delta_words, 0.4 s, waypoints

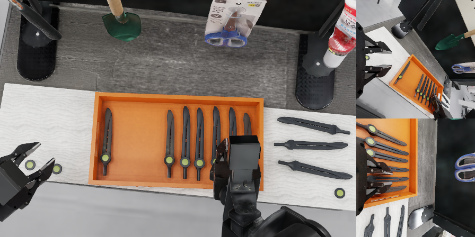R 104 916 135, 2 70 71, 100 0 -3, 21. L -243 827 104, 40 68 61, 65 25 -71, 30. Camera 950, 0 98 21, 100 0 0

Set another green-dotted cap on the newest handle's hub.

R right 10 up 44 near 3 tipnear 5 ccw 1 tipright 1 open 10 L left 1 away 2 tipaway 0 open 1
